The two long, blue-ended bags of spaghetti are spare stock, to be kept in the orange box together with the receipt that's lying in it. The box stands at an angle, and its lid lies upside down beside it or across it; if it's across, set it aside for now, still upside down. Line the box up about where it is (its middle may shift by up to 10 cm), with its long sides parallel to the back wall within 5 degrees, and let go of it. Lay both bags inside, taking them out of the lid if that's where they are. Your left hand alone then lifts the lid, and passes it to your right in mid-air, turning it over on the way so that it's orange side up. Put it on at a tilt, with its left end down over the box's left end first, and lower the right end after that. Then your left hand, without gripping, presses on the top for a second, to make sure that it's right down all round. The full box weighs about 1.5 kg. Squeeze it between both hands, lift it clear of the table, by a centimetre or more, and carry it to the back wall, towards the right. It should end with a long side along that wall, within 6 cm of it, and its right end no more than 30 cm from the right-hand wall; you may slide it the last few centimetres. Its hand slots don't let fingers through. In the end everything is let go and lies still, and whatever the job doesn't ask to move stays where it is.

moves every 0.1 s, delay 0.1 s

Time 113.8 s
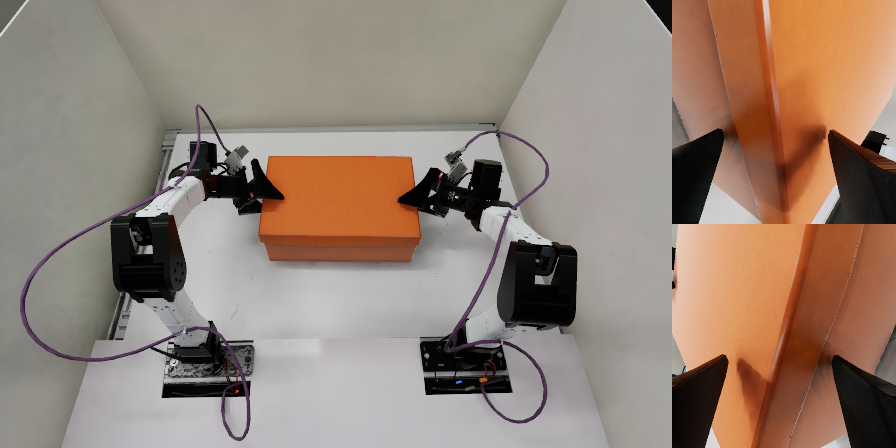C560 R543698385426539555559576526084 L455700387576555535561421492085

R494494501501497502500 L505491501502501498500
R494494500501497502500 L505490501502501498500
R494494500501497502500 L505491501502501498500
R494494501501497502500 L505491501502501498500
R494495500501497502500 L505491501502501498500
R494494501501497502500 L505491501502501498500
R494494500501497502500 L505491501502501498500
R494494501501497502500 L505491501502501498500
R494495500501497502500 L505491501502501498500
R494494500501497502500 L505491501502501498500
R494494501501497502500 L505491501502501498500
R494494501501497502500 L505491501502501498500
R494494501501497502500 L505491501503501498500
R494495500501497502500 L505491501503501498500
R494494501501497502500 L505491501503501498500
R494495501501497502500 L505491501503501498500
R494495501501497502500 L504491501503501498500
R494494501501497502500 L505491501503501498500
R494494501501497502500 L505491501503501498500
R494494501501497502500 L505491501503501498500
R494494501501497502500 L505491501503501498500
R496494500502498501500 L505491501503501498500
R497493500 L504491501503501498500
R497493500 L504491501503501498500
R497493500 L505491501503501498500
R497493500 L505491501503501498500
R497493500 L504491501503501498500
R497493500 L505491501503501498500
R498493500 L505491501503501498500
R498493500 L505491501503501498500
R498494500 L504491501503501498500
R498494500 L505491501503501498500
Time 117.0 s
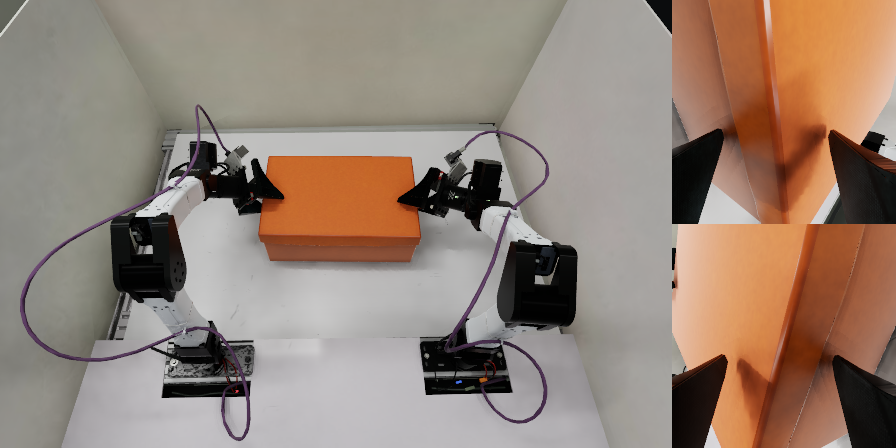C560 R543698385426539555559576525085 L455700387576555535561421493085

R498494500 L505491501503501498500
R498494500 L504492501503501498500
R498494500 L504492501503502498500
R498494500 L504492501503502498500
R498494500 L504491501503502498500
R497496498501498502500 L504493500502501498500
R495498496499498502500 L503494498500501498500
R495498496499498502500 L503494498
R496498496 L503494498
R496498496 L504494498
R496498496 L504494498
R496498496 L503494498
R496498496499498502500 L503494498
R496498496 L503494498
R496498496 L503494498
R496498496 L503494498
R496498496 L503494498
R496498496499498502500 L503494498
R496498496 L503494498
R496498496499498502500 L503495498
R496498496 L503495498
R496498496 L502495501502501499500
R496498496499498502500 L501495504503501500500
R496498496 L501495504503501500500
R496498496 L501495503503501499500
R496498496 L501495503503501499500
R495498496 L501495503503501499500
R496498496 L501495503503501500500
R496498496499498502500 L501495503503501500500
R496498496499498502500 L501495503503501500500
R496498496 L501495503503501499500
R496498496 L501495503503501499500
R496498496 L501495503503501500500
R496498496499498502500 L501495503503501499500
R496498496 L501495503503501499500
R496498496 L501495503
R496498496 L501495503503501500500
R489494491499494505500 L510488498502504495500
R482490486499491507500 L519482493501507491500
R477483483500487510500 L525475489502510487500
R471477479501484512500 L531468487502512484500
R472473479500484512500 L531463485502512484500
R473468478500484513500 L532459484501512483500
R477466481500484513500 L533457486500512484500
R479464484500485513500 L535455489500512484500
